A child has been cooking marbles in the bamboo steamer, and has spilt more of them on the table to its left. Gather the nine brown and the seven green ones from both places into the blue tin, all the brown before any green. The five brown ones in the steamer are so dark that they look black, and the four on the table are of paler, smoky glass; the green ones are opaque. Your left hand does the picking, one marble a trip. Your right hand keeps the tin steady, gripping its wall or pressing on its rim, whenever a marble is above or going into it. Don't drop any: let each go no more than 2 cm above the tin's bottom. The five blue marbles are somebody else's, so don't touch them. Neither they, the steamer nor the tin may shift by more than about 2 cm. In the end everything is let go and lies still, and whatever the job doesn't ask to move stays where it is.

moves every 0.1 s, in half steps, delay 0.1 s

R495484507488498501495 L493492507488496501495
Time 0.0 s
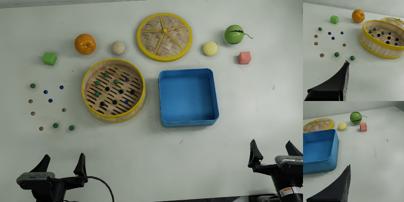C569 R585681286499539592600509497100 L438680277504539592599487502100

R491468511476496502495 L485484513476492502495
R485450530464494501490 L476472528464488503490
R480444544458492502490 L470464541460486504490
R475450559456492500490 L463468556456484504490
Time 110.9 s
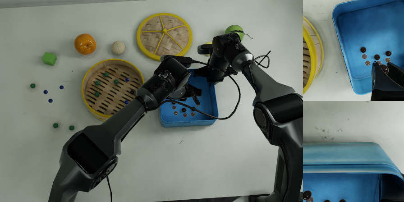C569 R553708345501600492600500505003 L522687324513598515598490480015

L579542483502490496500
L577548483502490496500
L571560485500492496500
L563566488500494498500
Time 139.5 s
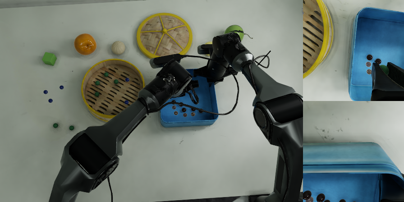C569 R553708345501600492600500505003 L518689328505597523599492513015

L566560494
L558566495500502504500
L538554499501502506500
L524552500501502506500
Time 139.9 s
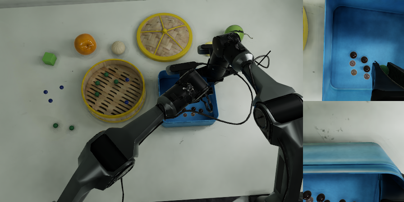C569 R553708345501600492600500505003 L529696326506597524599491511015

L514550501501502506500
L510550501
L510548501
L511538505
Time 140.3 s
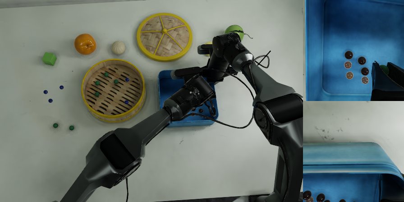C569 R553708345501600492600500505003 L532703325503597522599494512015

L509532505
L507528507
L507530507502502502500
L504534504
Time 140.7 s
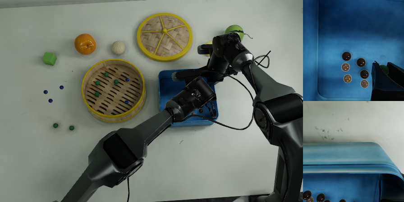C569 R553708345501600492600500505003 L533706325503597522599494512015

L502536504
L504530504
L502526504502502502514
L500522502502502504507
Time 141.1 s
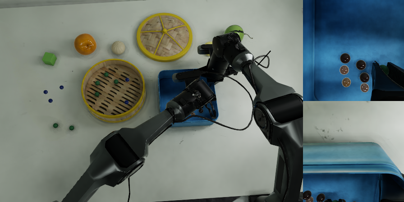C569 R553708345501600492600500505003 L533708326503597522599494512017

L500522502
L500520502
L500520502
L500516502
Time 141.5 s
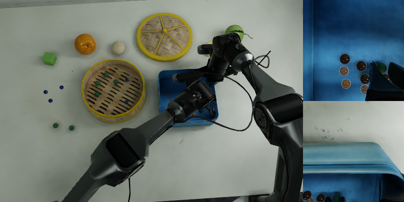C569 R553708345501600492600500505003 L533709326503597522599494512022

L500508502
hold
hold
hold
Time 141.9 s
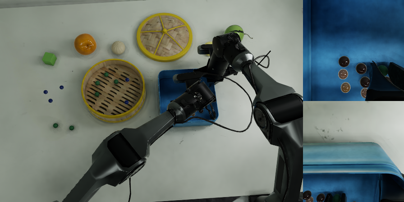C569 R553708345501600492600500505003 L533710326502597523599495511022

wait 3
L498478498
L496456498500500498500
L486432497
L478408496502500496500
L461400496
L447410493
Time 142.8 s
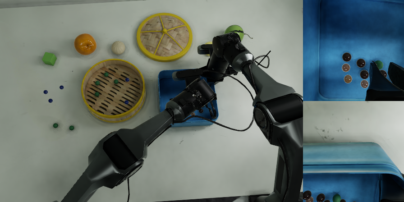C569 R553708345501600492600500505003 L532704326503597524599495511022

L431428490494498501506
L419442487492496501506
L410458484490496501500
L408466482490498501500
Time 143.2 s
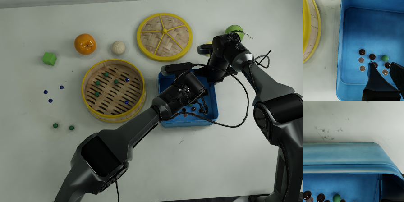C569 R553708345501600492600500505003 L521692324502597523599495512028

L412472484490498501500
L417476488492498499500
L417482488494498497500
L417484488495498494500
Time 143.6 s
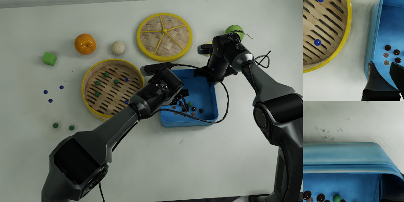C569 R553708345501600492600500505003 L506689321499598518599499514028

L417486488495496494500
L417486490495496494500
L419486489495496494500
L417486488496498496500
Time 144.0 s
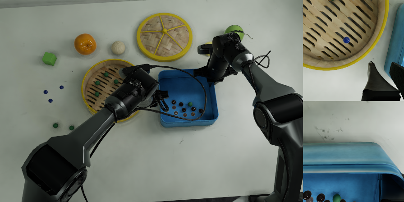C569 R553708345501600492600500505003 L491689318498599514599499516028

L417488488494498497500
L419488487494498497500
L419488487495496494500
L416488486495496494500
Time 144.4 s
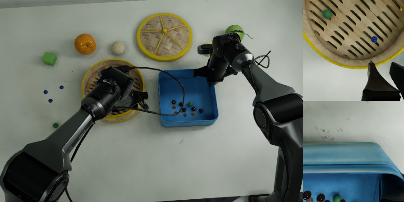C569 R553708345501600492600500505003 L477688316498600510598500518028

L416488486495496494500
L417490488496498496500
L417490488496498496500
L418492485496498496500
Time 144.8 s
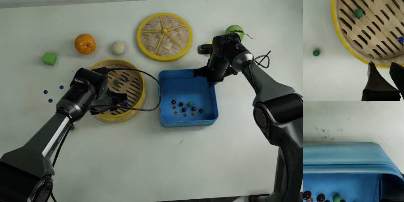C569 R553708345501600492600500505003 L462688314498600506598500521028

L418494483496498496500
L418496483494498497500
L418496483494498497500
L418500481496498496500
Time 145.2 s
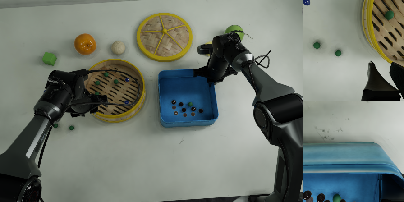C569 R553708345501600492600500505003 L448688312498600503597501522028

L416502482496498496500
L418504481496498496500
L420510483
L422516483498498496500
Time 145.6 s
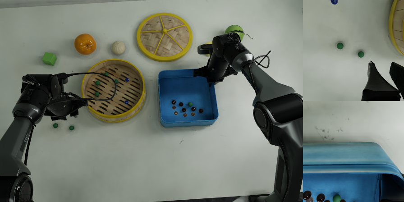C569 R553708345501600492600500505003 L436690309498600500597502524028

L426520487
L451514492
L463522495
L470530497500500496500
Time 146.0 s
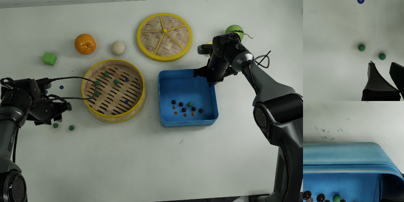C569 R553708345501600492600500505003 L422693306498600499597502525028

L472534497
L476530498
L488526499
L494524501
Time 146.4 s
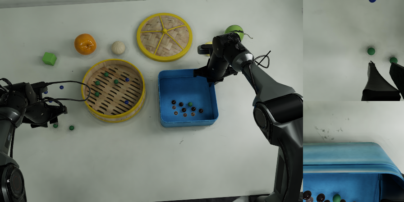C569 R553708345501600492600500505003 L418697305499600498597502524028

L498522500
L498520502
L500520502
L500520502
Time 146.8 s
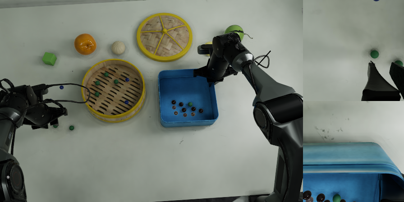C569 R553708345501600492600500505003 L417701305499600499597502524028

L500518500
L500512500
L500506500
hold
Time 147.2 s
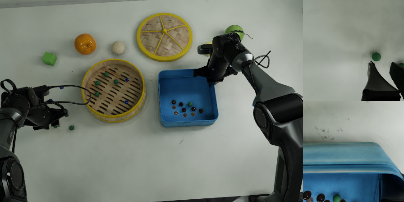C569 R553708345501600492600500505003 L417703305499600499597501524028

hold
hold
hold
hold
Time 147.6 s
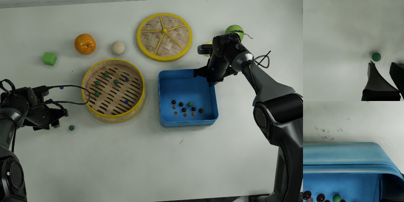C569 R553708345501600492600500505003 L417703305500600499597500525028

hold
hold
L499512506
L497522508
L497526510
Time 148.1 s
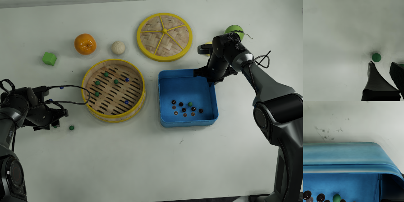C569 R553708345501600492600500505003 L417705305500600498597500525028

L497522508
L499518506
L498516502
L500518500
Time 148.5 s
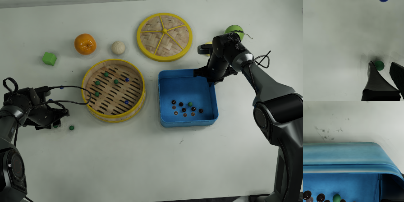C569 R553708345501600492600500505003 L417708307500600499597500525028

L500518500
L500516500
L502510500
L502504498
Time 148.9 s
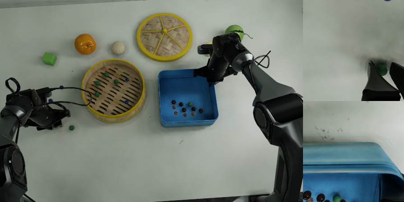C569 R553708345501600492600500505003 L417711307500600499597500525028

hold
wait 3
L500500500498500500495
L500500500498500500495
L500500500498500500490
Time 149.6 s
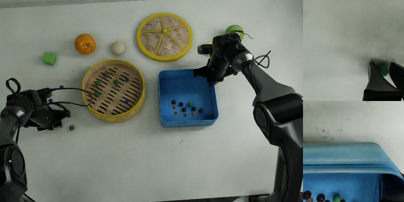C569 R553708345501600492600500505003 L417711307500600499597500525026

L500500500498500500490
L500500500500500500490
L500500500500500500492
L500500502500500500493
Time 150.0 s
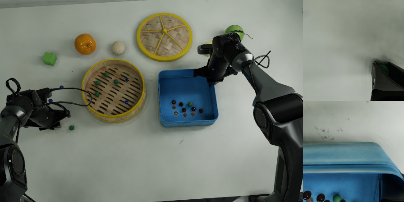C569 R553708345501600492600500505003 L417711307500600499597500525015

L500500500500500500495
L500500500500500500495
L500482502500500500505
L500464502
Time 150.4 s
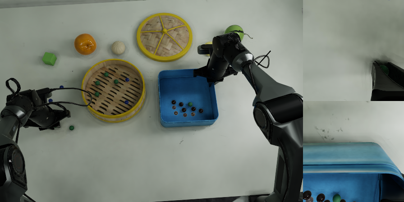C569 R553708345501600492600500505003 L417711307500600499597500525015

L500442500
L500424502
L498440502
L498462500
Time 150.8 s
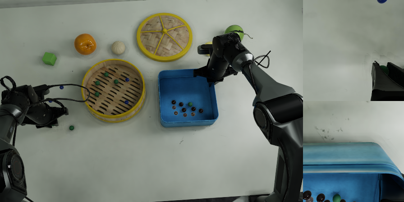C569 R553708345501600492600500505003 L417705307501600498597500525015

L498480500
L498486500
L498486502
L498486502
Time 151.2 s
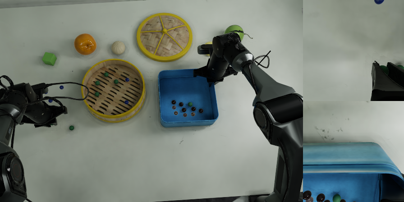C569 R553708345501600492600500505003 L417703307501600497597500525015

L498488502
L500492502
hold
hold
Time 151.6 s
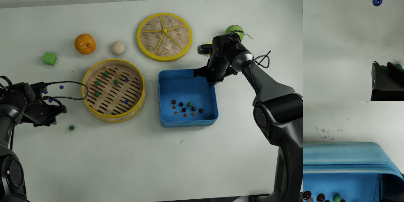C569 R553708345501600492600500505003 L417701307501600498597500525015

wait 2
L508478501
L518454504
L541444510
L559448513
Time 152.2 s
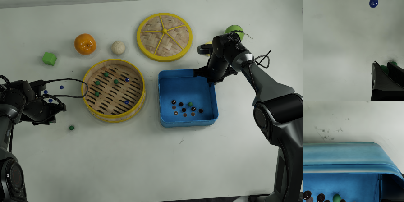C569 R553708345501600492600500505003 L418697308501600499597500525015

L576462515500502500500
L582472517
L582476517502502500500
L582482519
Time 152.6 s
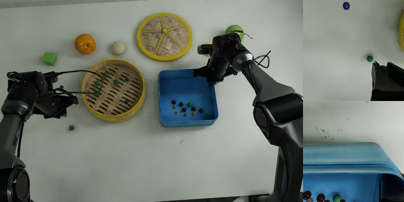C569 R553708345501600492600500505003 L429690310501600499597499525015

L582486519502502500500
L582490519502504500500
L582496519
L584502518500504500500
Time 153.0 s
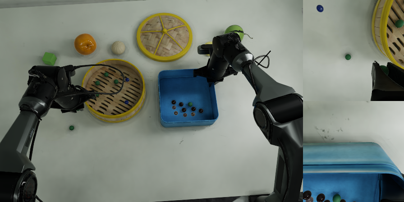C569 R553708345501600492600500505003 L444686314502600503597498523015

L584506518
L584508518500504502500
L584510518502504502500
L582512519
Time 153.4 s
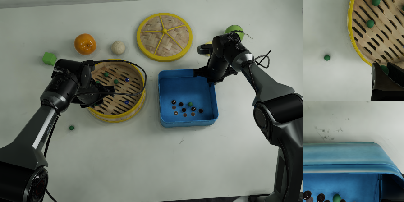C569 R553708345501600492600500505003 L456685317502600504598497521015

L582512521502504500500
L584512522
L584512520502504502500
L584512518502504502500
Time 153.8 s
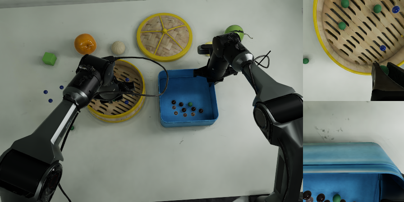C569 R553708345501600492600500505003 L472685322503600507598496519015

L584512518502506502500
L582512519
L584514518504504500500
L584514518506504499500
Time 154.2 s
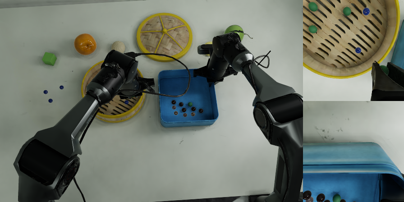C569 R553708345501600492600500505003 L486685325504600509598495517015

L584514518508504497500
L586512520510504497500
L586514520512504495500
L584514520512504495500
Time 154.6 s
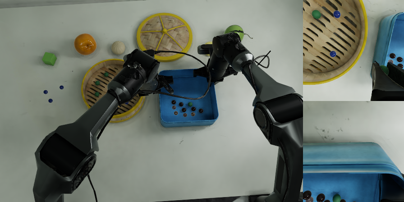C569 R553708345501600492600500505003 L498686328506599513599492515015

L584518520510504495500
L587520524510504495500
L568546520506504499500
L547572512500502504500
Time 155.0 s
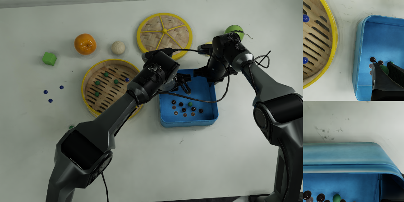C569 R553708345501600492600500505003 L512687331510598518598487513015

L525586506497502506500
L515582507497502506500
L513570507496502504500
L511558505
